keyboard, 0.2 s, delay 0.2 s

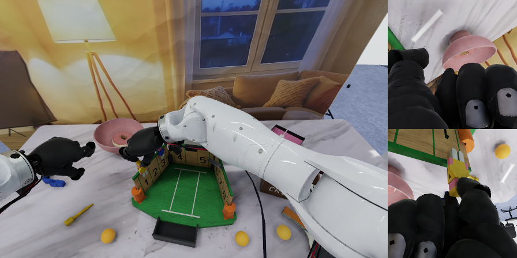R -174 438 311, -23 92 -32, 80 0 -60, 13, tips -50 -118 188, -40 -138 195, -50 -116 104, -25 -109 113, -14 -106 107. L -325 418 299, 19 95 24, 3 -25 97, 33, tips -24 117 209, -10 148 210, -23 116 122, -2 109 119, 11 106 111. Camera 619, -1 69 72, 100 2 0

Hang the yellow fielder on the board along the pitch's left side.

R> x13
